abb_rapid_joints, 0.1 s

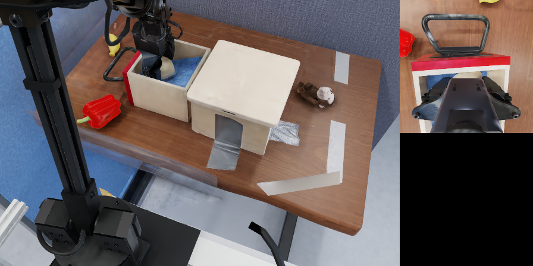R joints 15 12 25 5 38 -81, 326 96 63, 21 11 -97, 98 5 22, 49. Camera -81 -176 520, 53 25 -81, 43 -90 0
MoveAbsJ [15.3,12.1,25.2,4.9,37.6,-80.9], vmax, fine, tool0;
g_MoveTo 48.9;

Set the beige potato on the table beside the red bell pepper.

MoveAbsJ [15.2,12.1,25.2,5.1,37.5,-81.0], vmax, fine, tool0;
g_MoveTo 6.6;
